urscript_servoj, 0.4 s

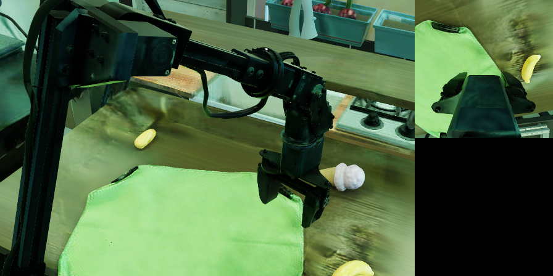R joints -21 19 11 0 60 -7, 317 -121 62, -1 1 -100, -25 -97 -1, 55. Camera -200 -296 515, 73 41 -55, 49 -87 0
servoj([-0.3620, 0.3297, 0.1980, 0.0087, 1.0529, -0.1258])
rq_move(4)

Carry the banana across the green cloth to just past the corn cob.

servoj([-0.5130, 0.3386, 0.1685, 0.0008, 1.0608, -0.2345])
rq_move(0)
